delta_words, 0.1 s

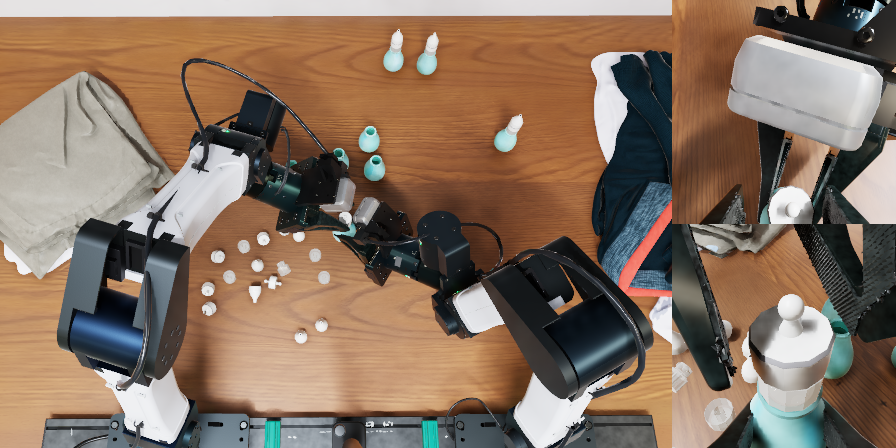R 22 838 283, -80 36 48, 51 1 86, 27. L 17 780 287, 80 59 -15, -18 0 -98, 38. Camera 908, 1 94 33, 100 -1 0

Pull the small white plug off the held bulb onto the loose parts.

R right 0 close 10 L right 1 up 3 near 1 tipright 1 open 1
